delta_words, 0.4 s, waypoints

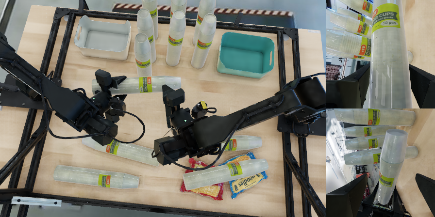R 19 698 261, -41 37 83, 12 93 -36, 73. L -112 733 313, 57 41 71, 5 84 -53, 49. Camera 891, 1 95 31, 100 -1 0

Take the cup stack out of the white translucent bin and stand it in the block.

R left 3 up 2 near 2 tipleft 2 open 1 L right 6 near 4 tipaway 2 ccw 1 tipright 2 close 40
